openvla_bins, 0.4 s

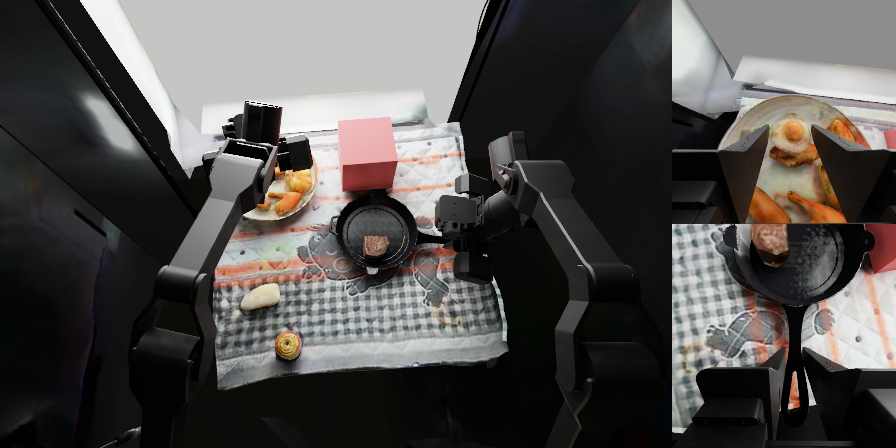R 205 30 785, -36 34 87, 12 -90 41, 17. L -146 -132 835, -13 -29 95, 98 -21 7, 47. Camera 765, -1 -41 -91

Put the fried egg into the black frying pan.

128 128 128 128 128 128 0 138 128 112 127 133 139 135
